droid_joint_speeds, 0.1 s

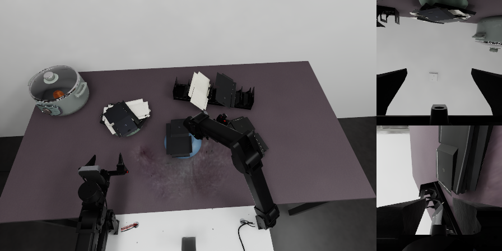R joints 34 129 102 -71 65 16, 424 -200 106, 47 -76 -45, -16 42 -89, 44. L joints -2 4 9 -10 -1 -5, 243 319 183, 99 0 -14, -1 100 -9, 106. Camera -97 -3 986, 51 -1 -86, -3 -100 -1

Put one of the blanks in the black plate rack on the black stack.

[0.00, 0.00, 0.00, 0.00, 0.00, 0.00, 0.58, 0.00, 0.00, 0.00, 0.00, 0.00, 0.00, 0.00]
